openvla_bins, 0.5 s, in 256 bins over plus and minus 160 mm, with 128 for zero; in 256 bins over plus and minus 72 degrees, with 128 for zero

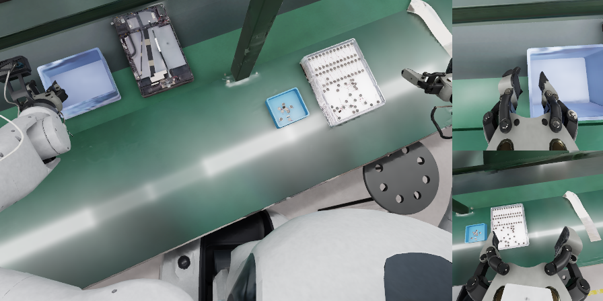R 468 -202 738, -28 -70 66, 96 -24 15, 121. L -454 -158 799, -35 -57 74, 92 -37 15, 34. Camera 854, 11 -16 -98

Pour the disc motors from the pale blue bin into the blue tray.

128 128 128 128 128 128 255 138 138 93 128 128 128 76
